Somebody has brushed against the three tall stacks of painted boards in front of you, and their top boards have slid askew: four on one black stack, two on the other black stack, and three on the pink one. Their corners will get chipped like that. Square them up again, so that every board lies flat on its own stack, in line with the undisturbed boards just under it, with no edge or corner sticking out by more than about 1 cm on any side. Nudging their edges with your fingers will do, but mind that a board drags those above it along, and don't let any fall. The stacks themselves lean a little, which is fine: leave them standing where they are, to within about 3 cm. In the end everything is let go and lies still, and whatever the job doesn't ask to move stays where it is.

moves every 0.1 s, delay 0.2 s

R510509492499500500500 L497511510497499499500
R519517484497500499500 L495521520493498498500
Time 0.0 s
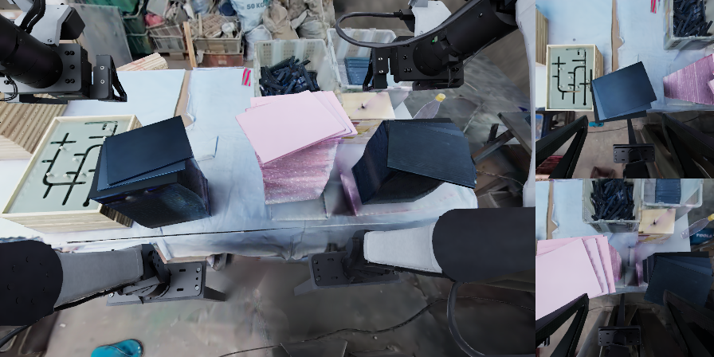C559 R562566341494587549599501510098 L427567328497588547600500507098

R524520479 L492529528491498498500
R524517478500497499500 L491532530490497498500
R524517478500495499500 L493530530491498498500
R523517479500494499500 L493528529491498499500
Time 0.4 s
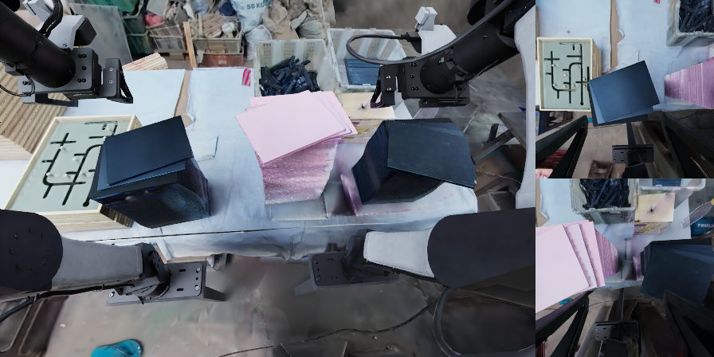C559 R570574335496590543600502506098 L425576335499592539600497509098

R522519480500493498500 L493526531492498499500
R522518480500493498500 L492522534494497499500
R522518481500493498500 L491519535495497500500
R523518481500493498500 L492519536495497500500
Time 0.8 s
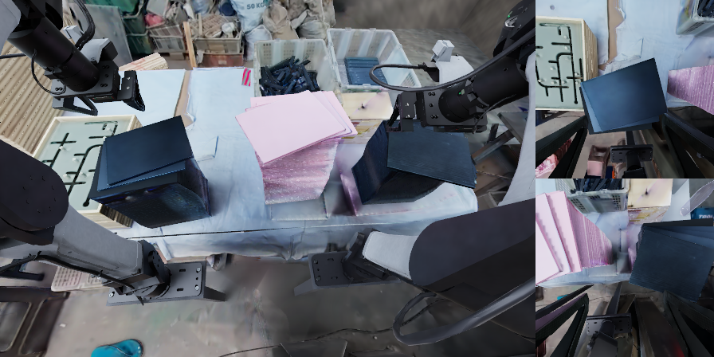C559 R579582327496592539600503505098 L422588343502597525599495512098

R523519481500493498500 L492521536494498500500
R523519481501493497500 L492522534494498500500
R523519481500493497500 L492523532493498499500
R524520480500493497500 L493523532493497499500
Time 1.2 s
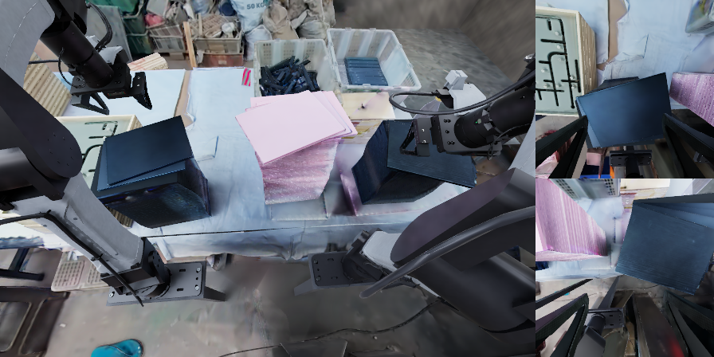C559 R588590319495593535600503506098 L419598354503599515599494515098

R525520481500494498500 L493523533493497499500
R525522482499494498500 L494520530494498500500
R522520484499494498500 L495516526496499500500
R519517486499494498500 L497512521497499500500
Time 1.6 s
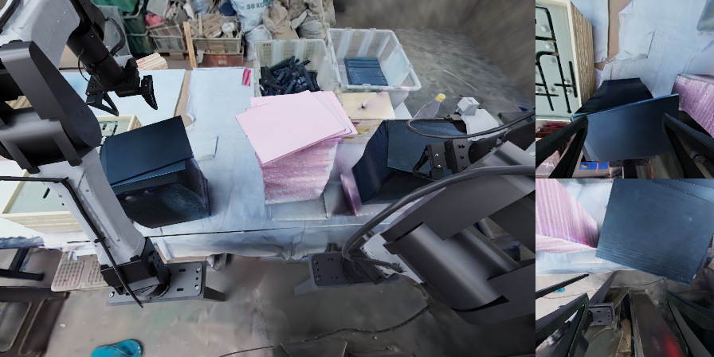C559 R597597311496594533600501507098 L417607363506600505598493519098

R516514488499495499500 L497508518
R512510492500495499500 L499505514500499501500
R510509494500496499500 L500502509
R509508494500497499500 L501499506
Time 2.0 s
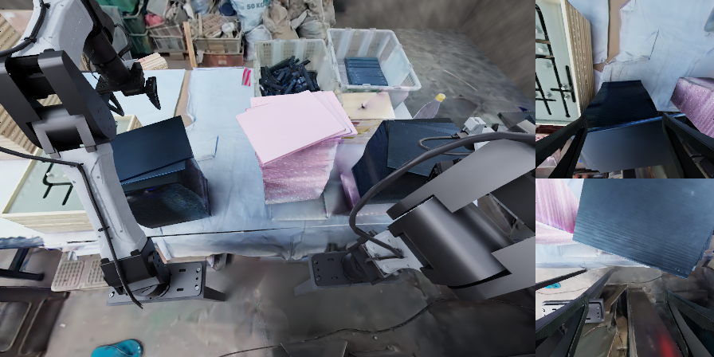C559 R602602307496595531600501510098 L415611368507600501598493520098

R508507494 L501498505
R508507495 L501499505
R508506496500498499500 L501499505
R507506496 L501500504
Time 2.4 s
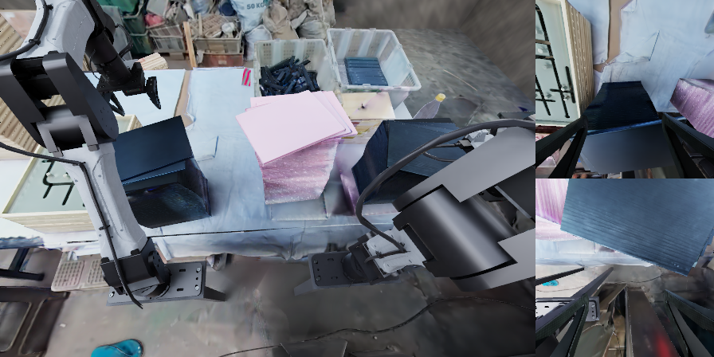C559 R605604305496595530599501511098 L415611368507600501598493521098

R507506495
R506505496499499499500
R504504497
R503502499
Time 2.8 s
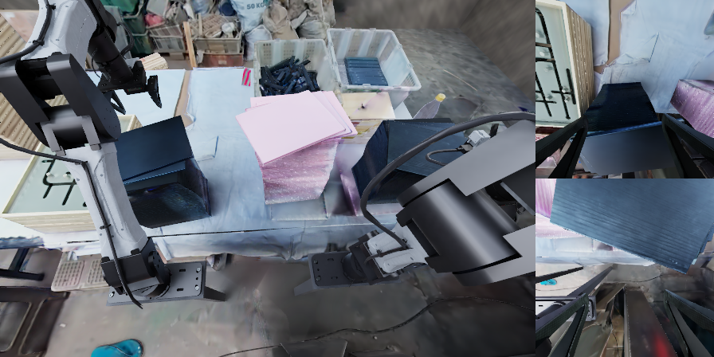C559 R606606303496595530599501512098 L416611369506600502598494520098

R502502499
R502502499
R502501499
R502501499
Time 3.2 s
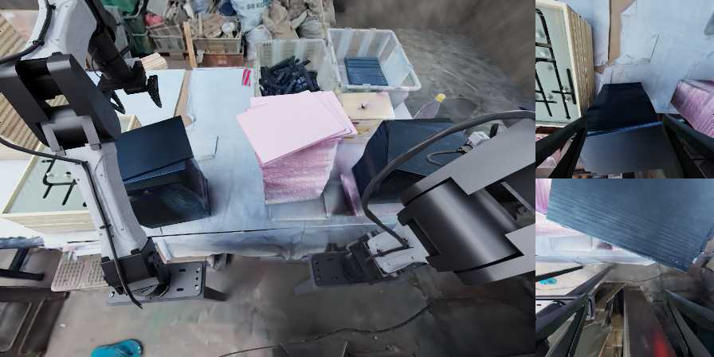C559 R607606303496596529599500513098 L416611369506600502598494520098

hold
hold
hold
hold
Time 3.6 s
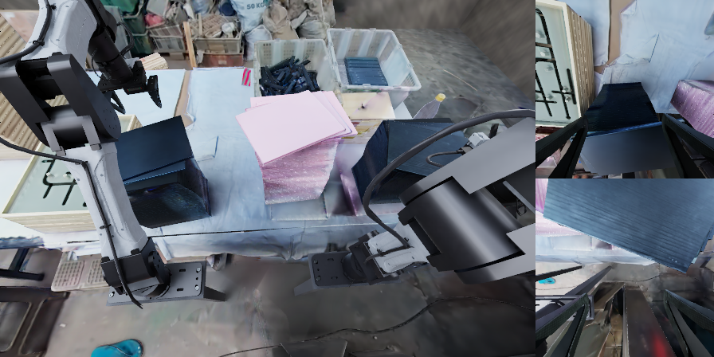C559 R607607303496596529599500513098 L416611369506600502598494520098

R500515501 L501515499496500499500
R500530503 L502529498492500498500
R497539502 L503540497489500497500
R496535505 L505534489488501497500
R496531508500501502500 L507522483489501498500
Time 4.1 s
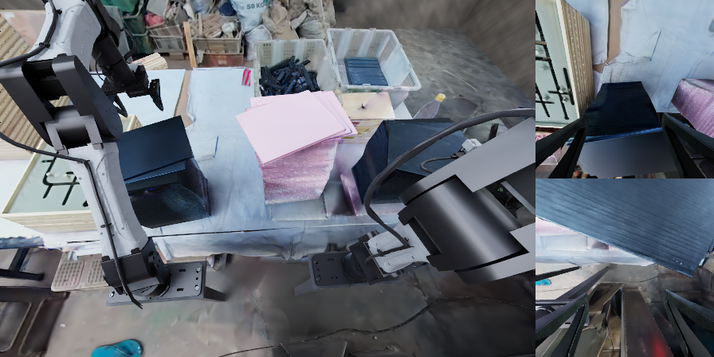C559 R608615304498595530599498513098 L416618369507600495598494520098

R499519516503501502500 L510509475490501498500
R500509523506502503500 L512504471490500498500
R504501529510502504500 L512497468492500498500
R504498533513502504500 L512487469494500499500
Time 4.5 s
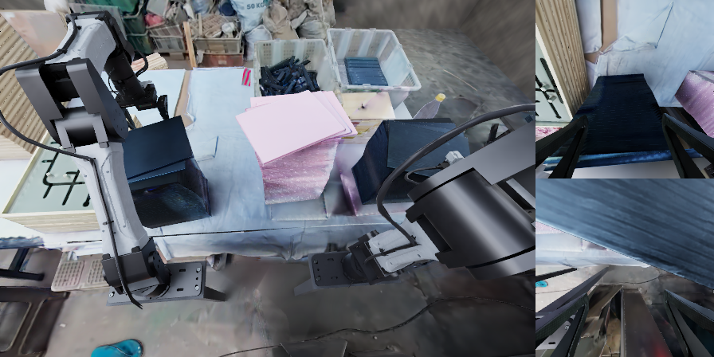C559 R610623306499595531599497513098 L419626363511598481598493521098

R506496536514502504500 L511484472496501499500
R506493538515501504500 L510485473497501500500
R507492539516501504500 L509488473
R509489541517501503500 L507489475499500500500
